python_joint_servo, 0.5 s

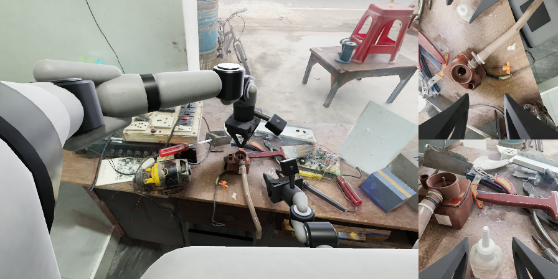R joints 41 10 2 -129 -10 14 -24, 478 -148 61, 90 30 -33, 32 -95 3, 45. L joints -62 21 -67 -94 -14 28 -78, 494 -38 205, -7 -10 -99, -84 54 0, 35. Torso joints 707. Base. Camera 64 61 639, 71 0 -71, 1 -100 1
right.servo_j([0.711, 0.171, 0.031, -2.244, -0.174, 0.243, -0.415])
right.gripper.move(0.045)
left.servo_j([-1.075, 0.375, -1.166, -1.634, -0.247, 0.481, -1.369])
left.gripper.move(0.035)
torso.move(0.707)
base.move(0.000, 0.000, 0.000)

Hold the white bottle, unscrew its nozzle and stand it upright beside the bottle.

right.servo_j([0.735, 0.102, -0.003, -2.069, -0.158, -0.046, -0.242])
right.gripper.move(0.047)
left.servo_j([-1.082, 0.228, -1.234, -1.556, -0.317, 0.459, -1.352])
left.gripper.move(0.036)
base.move(0.000, 0.000, 0.001)
